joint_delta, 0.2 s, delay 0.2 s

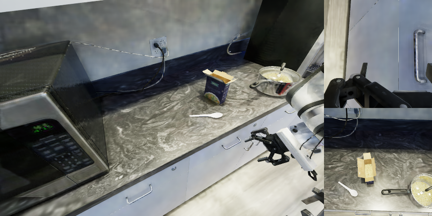R joints 5 28 -14 -144 114 140 -35, 441 -1 -108, 43 45 -78, 88 -1 48, 88. Camera 327 460 464, 69 -29 -66, -46 -88 -9

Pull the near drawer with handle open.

R492509498505518485485500
